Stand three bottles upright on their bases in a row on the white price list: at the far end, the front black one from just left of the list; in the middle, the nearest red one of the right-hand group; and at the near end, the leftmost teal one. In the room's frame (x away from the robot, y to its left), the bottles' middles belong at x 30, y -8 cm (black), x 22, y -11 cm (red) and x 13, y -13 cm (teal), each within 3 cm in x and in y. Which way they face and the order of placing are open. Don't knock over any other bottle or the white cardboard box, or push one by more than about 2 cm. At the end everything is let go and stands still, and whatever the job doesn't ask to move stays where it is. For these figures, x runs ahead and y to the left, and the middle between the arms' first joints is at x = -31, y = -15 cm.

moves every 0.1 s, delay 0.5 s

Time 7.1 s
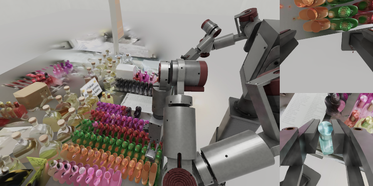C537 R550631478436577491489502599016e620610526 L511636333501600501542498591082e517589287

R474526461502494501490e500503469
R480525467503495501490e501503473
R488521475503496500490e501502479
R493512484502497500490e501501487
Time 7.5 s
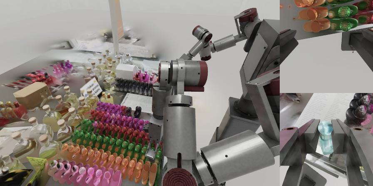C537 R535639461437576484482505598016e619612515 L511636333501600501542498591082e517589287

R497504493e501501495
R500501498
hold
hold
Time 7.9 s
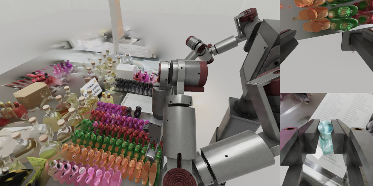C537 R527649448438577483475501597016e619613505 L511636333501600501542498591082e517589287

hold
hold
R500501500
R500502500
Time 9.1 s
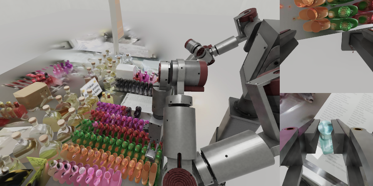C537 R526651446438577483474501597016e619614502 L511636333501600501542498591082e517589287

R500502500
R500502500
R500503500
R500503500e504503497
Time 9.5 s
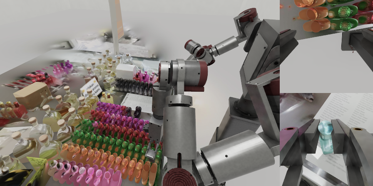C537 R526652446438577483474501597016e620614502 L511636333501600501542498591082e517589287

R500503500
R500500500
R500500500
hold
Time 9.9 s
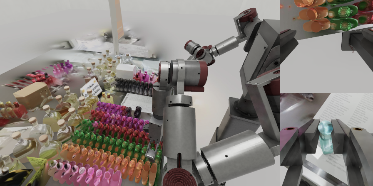C537 R526653446438577483474501596016e620615502 L511636333501600501542498591082e517589287

hold
hold
R500500500500500500522
R500500500500500500522
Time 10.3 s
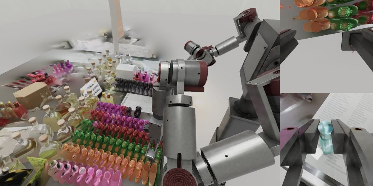C537 R525653447438576483474500597016e621615502 L511636333501600501542498591082e517589287

R501495500500500500519
R502491501500500500505
R502470500
R501450500
R499440499
R499440499
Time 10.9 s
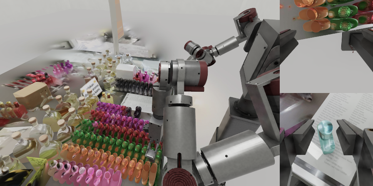C537 R526653447438577483474500597036e619614501 L511636333501600501542498591082e517589287

R499463498
R498486498e497496493
Re502502495
hold
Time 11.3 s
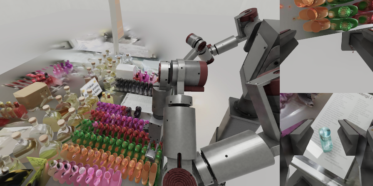C537 R527637447439577484474500597036e615609500 L511636333501600501542498591082e517589287

hold
hold
R500502502e501501501
R500506508501498498500e502503505
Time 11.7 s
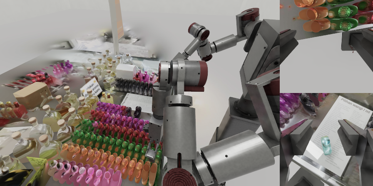C537 R526627447438576483474500597036e610604498 L511636333501600501542498591082e517589287

R500512517501495496500e503505511
R501517525500493495500e506507517
R502522532500492495500e508510522
R503523538500492495500e510510526
R503522543499491495500e512510528
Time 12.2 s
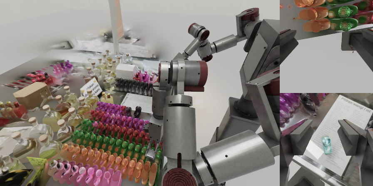C537 R527628447439577483472500596036e611605499 L511636333501600501542498591082e517589287

R504521547498490497500e514510530
R505518548497490499500e517510531
R506514550498491501500e517508531
R505510549498492502500e517506529
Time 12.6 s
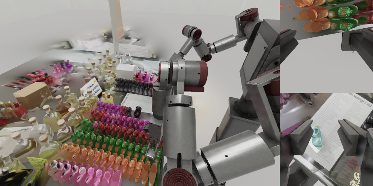C537 R528636459447581476460501592037e614608506 L511636333501600501542498591082e517589287

R505507547498493503500e517505527
R505504542498495504500e517504524
R505502536499496504500e515503520
R504500528499497504500e511502514
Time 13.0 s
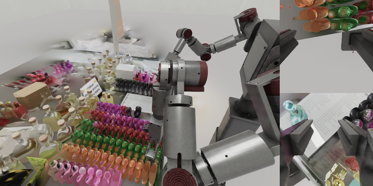C537 R529643478453581466445503583037e619611518 L511636333501600501542498591082e517589287

R502500517e507501508
R501501507e503500504
hold
hold
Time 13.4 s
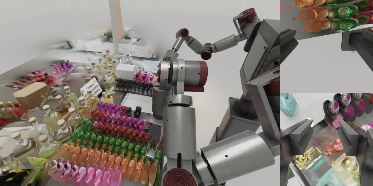C537 R531645495452578460436501577037e625613527 L511636333501600501542498591082e517589287

hold
hold
R497501499500500500505
R495502498501499500505
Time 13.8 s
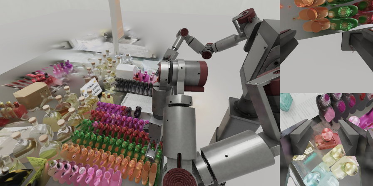C537 R532644499451576459436500577037e627613530 L511636333501600501542498591082e517589287

R496505498
R497506498
R498505498
R499505499
R500506500
R500507500
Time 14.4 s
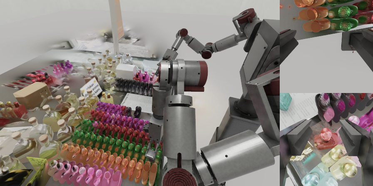C537 R530646499451577459435500576040e627613530 L511636333501600501542498591082e517589287

R500506500
R500505499
R500503499
R501503500
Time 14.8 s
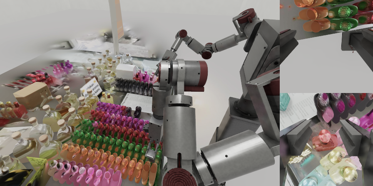C537 R530647498451577459435499576040e627613529 L511636333501600501542498591082e517589287

R500503500
R500504500
R500503500
R500503500
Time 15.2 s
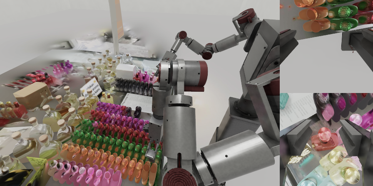C537 R530649498451577459435500576040e628614529 L511636333501600501542498591082e517589287

R500503500
R501503499
R500503499
R500503500
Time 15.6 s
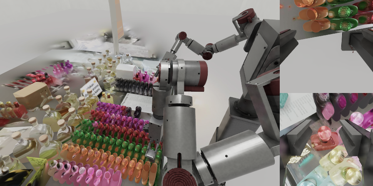C537 R530651498451577459435500576040e628614529 L511636333501600501542498591082e517589287

R500502500
R500502500
R500502500
R500503500
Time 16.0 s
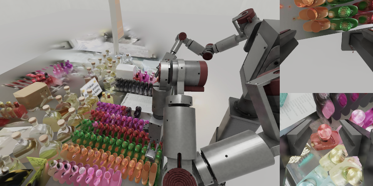C537 R530652498451577459435500576040e629615529 L511636333501600501542498591082e517589287

R500503500
R501502500
R501501500
R500501500
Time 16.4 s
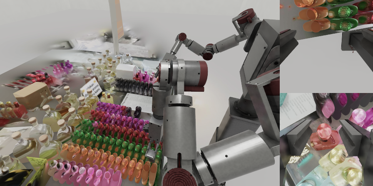C537 R530653498451577459435500576040e629615529 L511636333501600501542498591082e517589287

hold
hold
hold
R500500499500500500460
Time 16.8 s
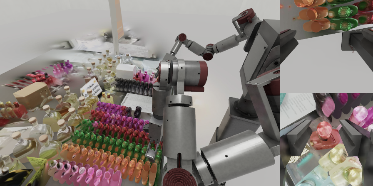C537 R530654499451577459435500576040e629615529 L511636333501600501542498591082e517589287

R500500499500500500460
R500500500500500500470
R500500500500500500481
R500500500500500500482
R500500500500500500482
R500494500
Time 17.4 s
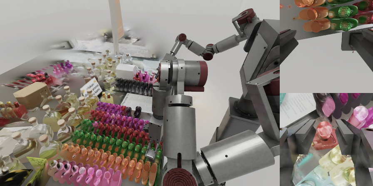C537 R530654498451577459435500576019e629615529 L511636333501600501542498591082e517589287

R500488500
R500474500
R499464500
R498458501
R498456501
R491460488
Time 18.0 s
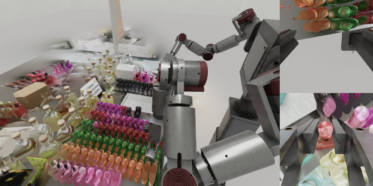C537 R530652498451577459435500576018e628614529 L511636333501600501542498591082e517589287

R484465474
R482469467
R482470466
R482471466
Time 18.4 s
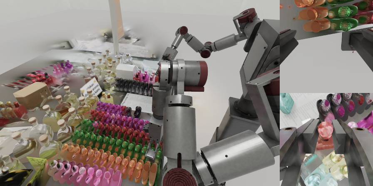C537 R530637498452577459435500576018e621609529 L511636333501600501542498591082e517589287

R482472466
R489483480
R496493493e496497491
Re500502495
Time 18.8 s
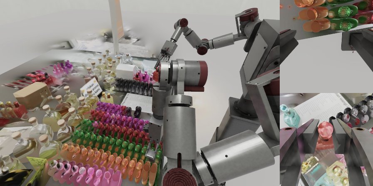C537 R524624487451577459436500577018e612601525 L511636333501600501542498591082e517589287

hold
hold
hold
hold
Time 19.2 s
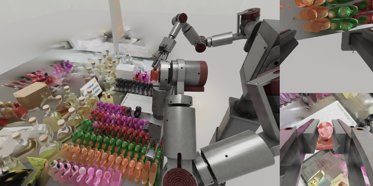C537 R519617479451577459435499576018e606595519 L511636333501600501542498591082e517589287

hold
R497504496e501503497
R487514486498501500490e501505490
R478527473e501507482
R474541462498500500490e502508475
R474550455e503509470
R480556454e503508469
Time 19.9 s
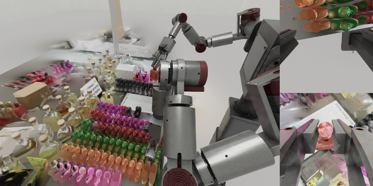C537 R518617478451577459435500576018e606596517 L511636333501600501542498591082e517589287

R487553457502499499490e504506471
R494545465e503504477
R498527477e503503485
R500510490e501501494
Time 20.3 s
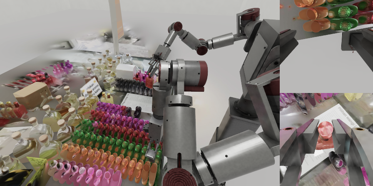C537 R508633465450575457436501577018e607598509 L511636333501600501542498591082e517589287

R500502497
hold
hold
hold
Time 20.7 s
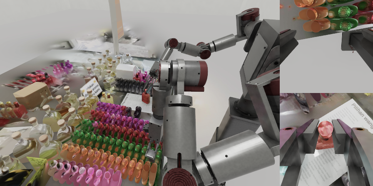C537 R504651451451577458435500576018e608600500 L511636333501600501542498591082e517589287

R500501500
R500502500
R500502500
R500503500
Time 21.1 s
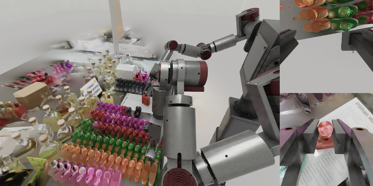C537 R504652451451577459436500576018e608600499 L511636333501600501542498591082e517589287

R500503500
R500503500
R500503500
R501503500
R501503500
R500503500
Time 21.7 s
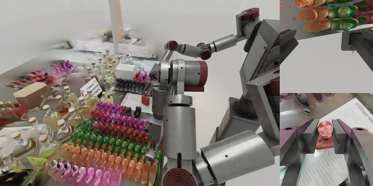C537 R504652451451577459436500576018e608601499 L511636333501600501542498591082e517589287

R500502500
R500502500
R500503500
R500503500
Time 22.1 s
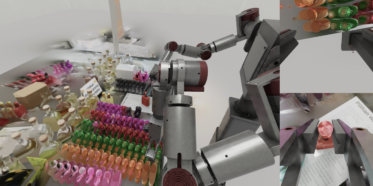C537 R504653451451577459436500576018e608601499 L511636333501600501542498591082e517589287

R500500500
R500500500
hold
hold
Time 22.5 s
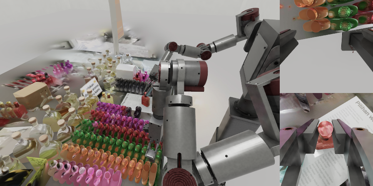C537 R504654451451576458436500576018e609601499 L511636333501600501542498591082e517589287

R500500500500500500520
R500499500500500500520
R501495501500500500517
R502491501
R512479511
R523470521
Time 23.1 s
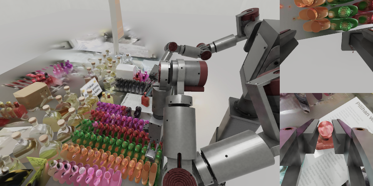C537 R503654451451576458436500576019e608601499 L511636333501600501542498591082e517589287

R528468526
R529468526
R528468526
R527467526
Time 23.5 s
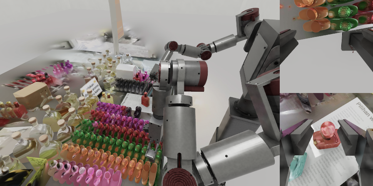C537 R506649452451576458435500576036e609602501 L511636333501600501542498591082e517589287

R515480516
R504495506e501500498
Re501501495
hold
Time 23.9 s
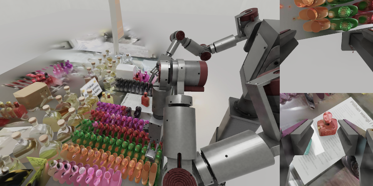C537 R518635462451577458435500576036e612605506 L511636333501600501542498591082e517589287

hold
hold
L499501503e500501501
L495505513501499502500e499502506
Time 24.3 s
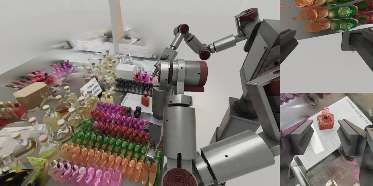C537 R521631466451576458436500576036e612605509 L511636333501600501542498591082e517589287

L489510526503498504500e499504511
L484515539504498506500e498506517
L479518549505498508500e498508523
L476520558506500510500e499509528
L474519565507502512500e500509531
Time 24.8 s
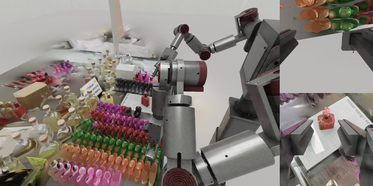C537 R521631466451576458436500576036e612605508 L510637335500600501542499591082e517590289

L474516570507503515500e501509533
L477512575508505516500e502508535
L481507578509508517500e504508534
L487501577509510517500e506508532
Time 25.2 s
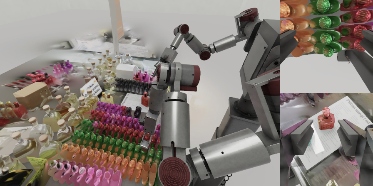C537 R521631466451576458436500576036e612605508 L501644354489599508539497592082e516592297

L494496573508512517500e507507530
L501493567508512516500e507506527
L506492557507511513500e507505522
L507492543505509509500e505503516
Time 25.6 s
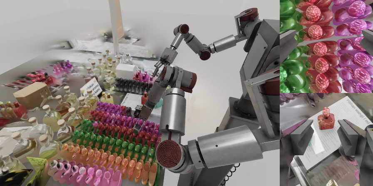C537 R521631466451576458436500576036e612605508 L491649384468592521546496589082e517596309

L506494526503505505500e503502510
L503497510502502502500e501501504
L501500502
hold
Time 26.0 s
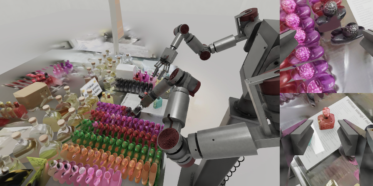C537 R522631466451576458436500576036e612605508 L490647411453580537560499580082e520598320

hold
hold
L498501502500500500465
L496502503499500500465
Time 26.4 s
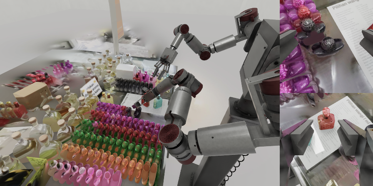C537 R522631466451576458436500576036e612605508 L491645418451576542564499577082e521599323

L497504503499500500475
L498506502500500501493
L499505501
L499504500
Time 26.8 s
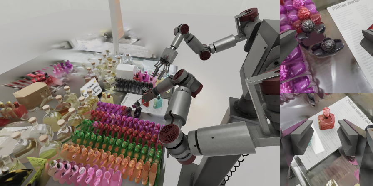C537 R522631466451576458436500576036e612605508 L491645419451576542564499577073e521598323

L500505500
L500506500
L500506500
L500505500
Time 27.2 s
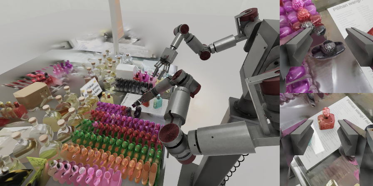C537 R522631466451576458436500576036e612605508 L490646419450576541564500577048e521599324

L500503500
L500503500
L501503500
L501503500
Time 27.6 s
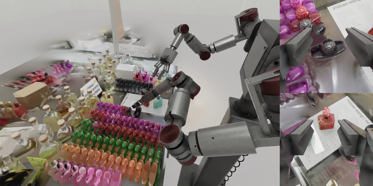C537 R522631466451576458436500576036e612605508 L490648420450576542564500577048e521599323

L500503500
L500503499
L500503499
L500503500
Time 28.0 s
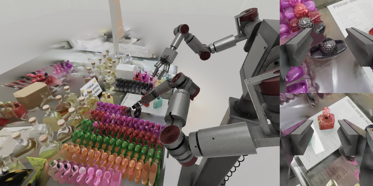C537 R522631466451576458436500576036e612605508 L490650420450576542564500577048e522600323

L500503500
L500503500
L500503500
L500502500
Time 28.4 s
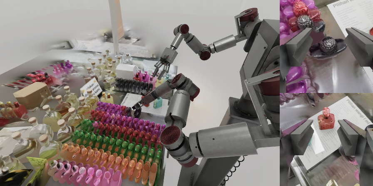C537 R522631466451576458436500576036e612605508 L490651420450576542564500577048e522600323

L500503500
L500503500
L500503499
hold
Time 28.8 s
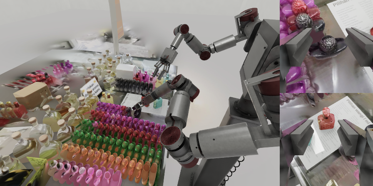C537 R522631466451576458436500576036e612605508 L490652420450576542564500577048e522601322

hold
hold
hold
L500500500500500500460
